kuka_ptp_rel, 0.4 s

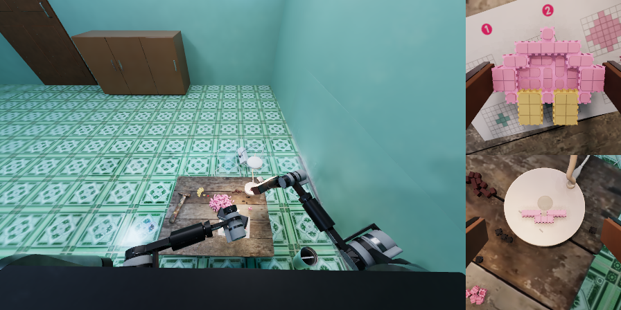R joints 128 -89 -119 -62 21 65 -6, 660 -146 103, 45 26 -86, 50 -86 0, 74. L joints -100 -112 159 -65 7 82 -51, 462 -9 53, 20 -7 -98, -34 -94 0, 65. Torso joints 372. Base. Camera 133 0 940, 69 0 -73, 1 -100 0

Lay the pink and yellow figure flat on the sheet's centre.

R: GRIP(74.0)
L: PTP_REL {A1 -0.03, A2 -0.15, A3 -0.11, A4 2.05, A5 0.09, A6 -1.93, A7 0.03}
L: GRIP(60.5)
